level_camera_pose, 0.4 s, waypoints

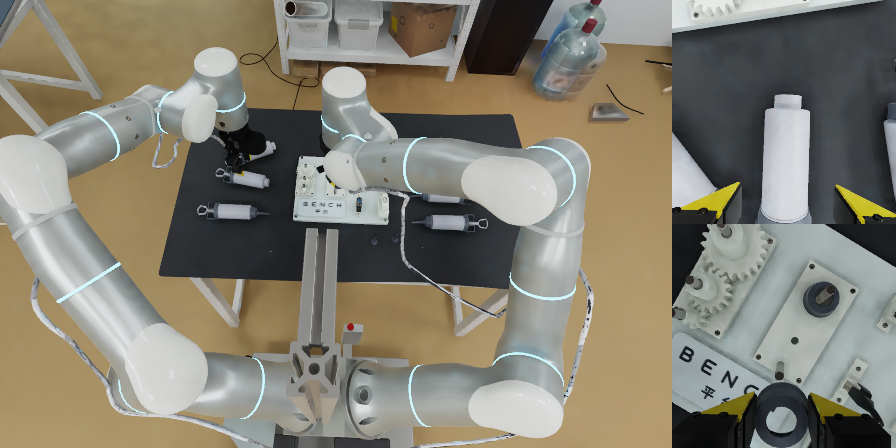R 32 933 682, 0 100 0, 88 0 47, 32. L -264 942 741, 0 100 0, -22 0 -97, 58. Camera 1034, 2 87 49, 100 -3 0
R508733421500600500588500547032 L434735435500600500478500403058

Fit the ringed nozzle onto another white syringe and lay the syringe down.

R537729395499600500588500547020
